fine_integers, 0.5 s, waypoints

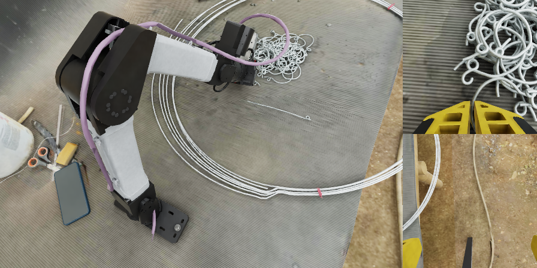R 276 -336 306, 46 0 -89, -1 -100 0, 94. L 467 245 13, 63 7 -77, 11 -99 0, 3. Camera 53 14 568, 29 40 -87, 47 -85 -24
27576,-33575,30622,30529,-203,7391,9440,46736,24526,1307,-29222,-1634,-10466,308

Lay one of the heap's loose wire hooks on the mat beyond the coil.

27575,-33567,30626,30532,-200,7394,9440,44538,25189,4885,-29400,-1583,-9668,0
